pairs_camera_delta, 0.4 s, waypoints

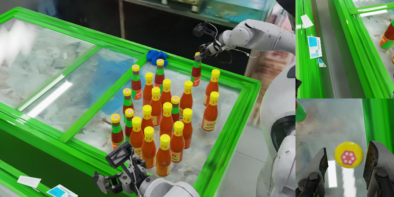R 234 -198 1344, -59 24 77, 57 -56 61, 48. L -104 189 844, -70 -26 66, 69 -50 53, 121. Camera 998, 0 -73 -68

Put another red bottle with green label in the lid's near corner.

R: position x=-14 y=-43 z=-40 rotation rx=+0.2 ry=-0.2 rz=-0.6 grip=+1
